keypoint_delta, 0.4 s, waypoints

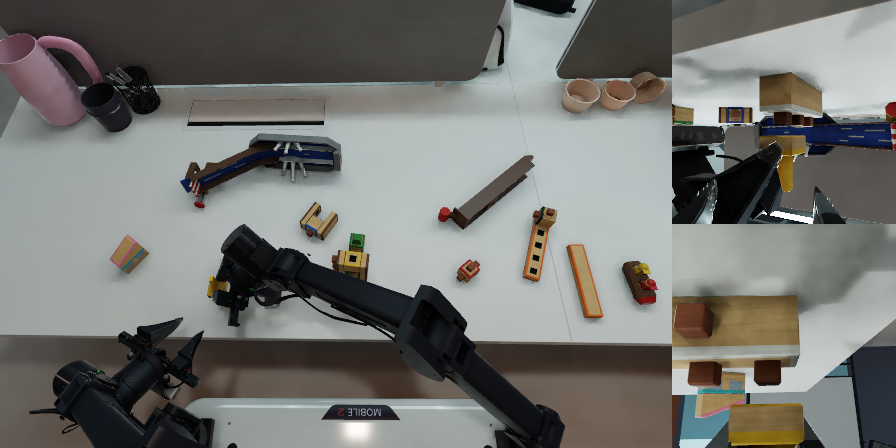R -272 795 269, -73 68 2, -3 0 -100, 31. L -312 779 182, 41 50 76, -88 -2 48, 49. Camera 865, -4 89 46, 100 4 0

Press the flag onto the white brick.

R501501500498499469500499530 L500500500496500502504500498
